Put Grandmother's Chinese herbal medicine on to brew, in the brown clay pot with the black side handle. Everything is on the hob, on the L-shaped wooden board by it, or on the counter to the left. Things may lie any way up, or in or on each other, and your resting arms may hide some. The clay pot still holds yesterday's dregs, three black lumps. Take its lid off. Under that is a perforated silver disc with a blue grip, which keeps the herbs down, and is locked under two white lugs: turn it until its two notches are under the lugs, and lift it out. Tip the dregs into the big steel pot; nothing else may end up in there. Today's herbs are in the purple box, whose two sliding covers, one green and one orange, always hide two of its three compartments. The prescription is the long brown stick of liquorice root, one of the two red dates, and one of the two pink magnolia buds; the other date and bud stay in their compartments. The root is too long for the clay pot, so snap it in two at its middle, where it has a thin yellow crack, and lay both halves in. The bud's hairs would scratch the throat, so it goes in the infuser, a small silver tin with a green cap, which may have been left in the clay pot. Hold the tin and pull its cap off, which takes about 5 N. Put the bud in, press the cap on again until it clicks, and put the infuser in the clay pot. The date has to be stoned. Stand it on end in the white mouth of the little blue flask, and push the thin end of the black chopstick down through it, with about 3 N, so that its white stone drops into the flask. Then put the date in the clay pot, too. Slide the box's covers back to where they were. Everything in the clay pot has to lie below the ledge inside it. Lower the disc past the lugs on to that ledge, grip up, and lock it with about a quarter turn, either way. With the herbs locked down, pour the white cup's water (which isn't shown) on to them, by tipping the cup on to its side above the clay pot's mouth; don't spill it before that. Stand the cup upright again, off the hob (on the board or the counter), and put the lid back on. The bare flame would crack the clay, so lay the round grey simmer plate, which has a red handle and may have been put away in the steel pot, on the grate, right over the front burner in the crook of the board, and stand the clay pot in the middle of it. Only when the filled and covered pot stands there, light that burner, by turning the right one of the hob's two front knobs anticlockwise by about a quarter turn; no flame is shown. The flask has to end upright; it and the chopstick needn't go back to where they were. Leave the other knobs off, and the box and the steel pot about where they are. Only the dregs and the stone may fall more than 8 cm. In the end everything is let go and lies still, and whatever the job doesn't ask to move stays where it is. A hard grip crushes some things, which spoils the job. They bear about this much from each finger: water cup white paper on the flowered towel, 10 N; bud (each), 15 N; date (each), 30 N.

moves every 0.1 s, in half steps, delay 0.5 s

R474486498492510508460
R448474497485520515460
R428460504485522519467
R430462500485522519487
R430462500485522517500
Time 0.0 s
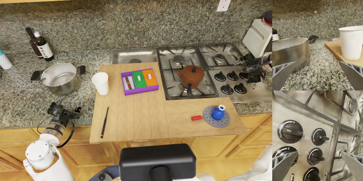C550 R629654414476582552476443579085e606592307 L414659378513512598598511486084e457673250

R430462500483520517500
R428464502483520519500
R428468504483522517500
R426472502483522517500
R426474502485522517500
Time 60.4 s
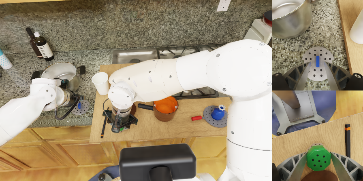C550 R474666341484599504403484520044e549553312 L417662377497583555600500505026e386595266

hold
R498500498500500500514
R498500498500500500514
R498500498500498500509
hold
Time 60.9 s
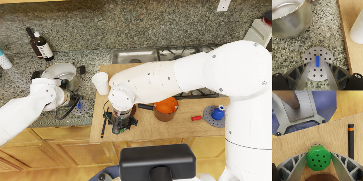C550 R474669341484599504403484520044e548554313 L417662377497583555600500505026e386595266

hold
hold
hold
hold
hold
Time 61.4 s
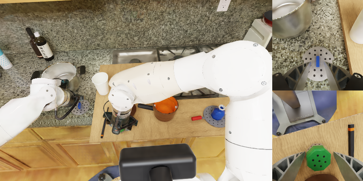C550 R474669341484599505403484520057e549554312 L417662377497583555600500505026e386595266

hold
R506468498
R514434497
R538426506502506500500
R561438512504510498500
R571458512504510496494
R571470514504510496494
R573476512504510496489
R550482509502508498492
R550484509502508498500
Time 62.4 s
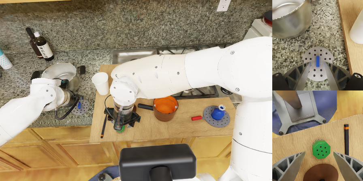C550 R479658340485599505403485520057e554550309 L417662377497583555600500505026e386595266

R563482512504508496500
R573478512504510496500
R548482509502506500500
R550484509502506500500
R564482510504508496500
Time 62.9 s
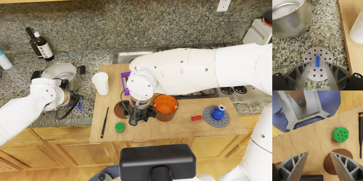C550 R495652343489599509404487527044e566545302 L417662377497583555600500505026e386595266

R572478510504510496500
R548482507502508498500e539506482
R550486509502508498500e541510482
R562486510502508498500
R572482510504510498500
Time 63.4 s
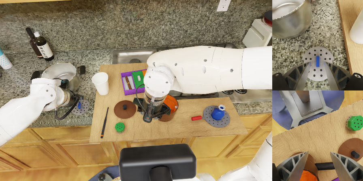C550 R509649345493599512406489532044e575544297 L417662377497583555600500505026e386595266

R546486507504506498500
R548490505502506498500
R564492508502508496500
R574490510502510498500
R548492505502506500500
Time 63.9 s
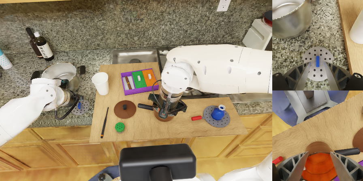C550 R525645347497599514408492538044e585546291 L417662377497583555600500505026e386595266

R548494507502506498500
R562498508502508496500
R572498508502510496500
R548498505502506498500
R548498507502506498500
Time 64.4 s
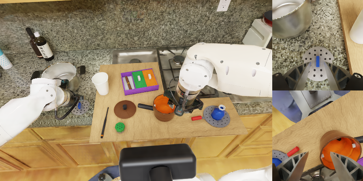C550 R539643349501599517410493543044e594548285 L417662377497583555600500505026e386595266

R564498508502508498500
R572498508502510498500
R546498507502508500500
R548498507502508498500
R564498510502508496500e513506477
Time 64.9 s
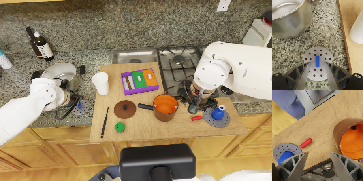C550 R555643351506598519412496548044e601552279 L417662377497583555600500505026e386595266

R568498510502508496500e512506475
R548494509504506498500
R540496506502506500500
R540498506502506498500
R536500506502506498500e499494488
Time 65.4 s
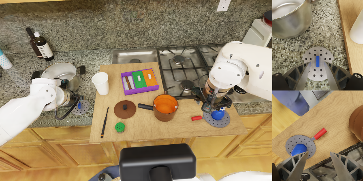C550 R571643352510598519416499554044e606556275 L417662377497583555600500505026e386595266

R528500504e495490488
R526496506502504498500
R520496505
R516498503
R514498503
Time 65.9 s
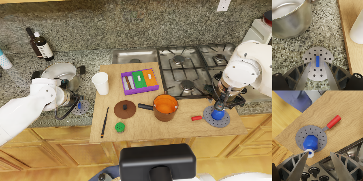C550 R581643354513597520418499557044e609557271 L417662377497583555600500505026e386595266

R514500503500504500500e494492496
R516500501e492488496
R514498501
R508496502
R504498502
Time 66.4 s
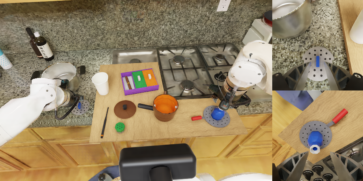C550 R586643355514597521419500558044e608556269 L417662377497583555600500505026e386595266

hold
hold
R508524504502498500500
R512544509502494498500
R504544500
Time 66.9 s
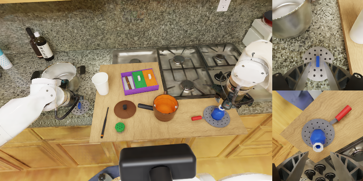C550 R588643355515597520420500559044e608556269 L417662377497583555600500505026e386595266

R502538502
R504534504
R504532502
R502526502
R502518500
R502514500
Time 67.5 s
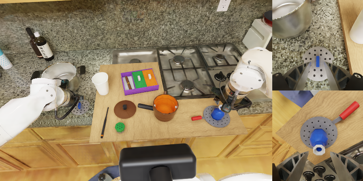C550 R590649357516596522418500557044e609558270 L417662377497583555600500505026e386595266

R502514502
R502516502
R504514502
R504514502
R502510500
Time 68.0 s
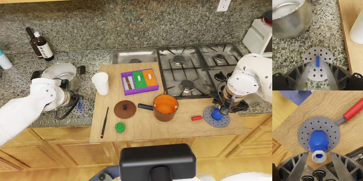C550 R591655358515596522418500557044e610559273 L417662377497583555600500505026e386595266

R500506498
hold
R500504500498500502460
R500504500498500502460
R500500500500500500471
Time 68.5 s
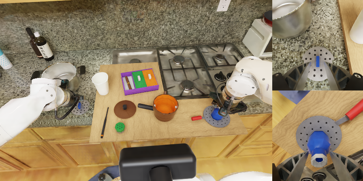C550 R591658358515596522418500557044e610560274 L417662377497583555600500505026e386595266

R500500500500500500474
R500500500500500500474
R500500500500500500474
hold
hold
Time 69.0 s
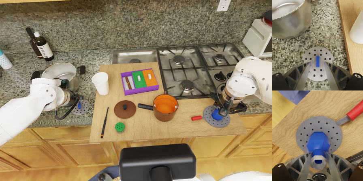C550 R591659358515597521418500557027e610560274 L417662377497583555600500505026e386595266

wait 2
R494472504
R488446505
R467448522502504498490
R448470531502506498490
R448486525498504498490
R446494525498506498490
R442496529500506498490
R440500529500504496490
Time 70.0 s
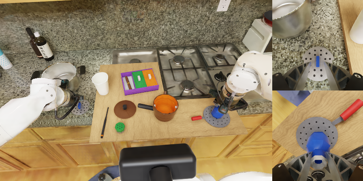C550 R588653359514597521418499558027e608558275 L417662377497583555600500505026e386595266

R440506529500506498490
R438512528498506498490
R444512527
R465508518500502498490
R475516513
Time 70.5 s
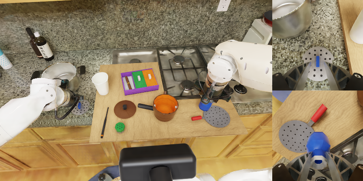C550 R574649366515597521422499563027e598552285 L417662377497583555600500505026e386595266

R475522511500502498490
R475524509
R481518509
R488512505500502500490
R492512504
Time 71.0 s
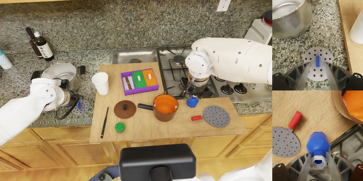C550 R561651372517597520425499566027e587550296 L417662377497583555600500505026e386595266

R496512502
R498512502
R498514502
R500514500
R500512498
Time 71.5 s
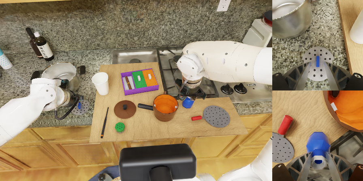C550 R557656374518597519426500567027e583551300 L417662377497583555600500505026e386595266

R500508500
hold
R500500500500498500518
R500500500500498500518
R500500502500500500514
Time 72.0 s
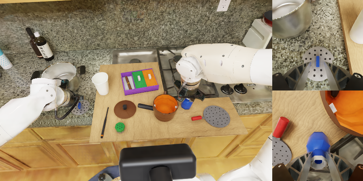C550 R557659374517597519426500568027e583552302 L417662377497583555600500505026e386595266

hold
hold
hold
hold
hold
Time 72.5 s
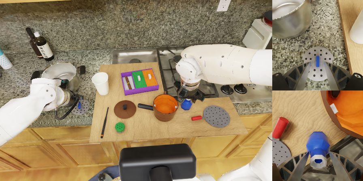C550 R557660374517597519426500567043e583552302 L417662377497583555600500505026e386595266

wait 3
R496470494 L526492498500516500518
R491442487 L551486493500530498518
R490448493 L538484496502522498510
R505454484502502500500 L536484498504520498500
R516446471502504502500 L548482495502528498500
R513452477 L538484496502524498500
R522458473504504504500 L532486500502520500500
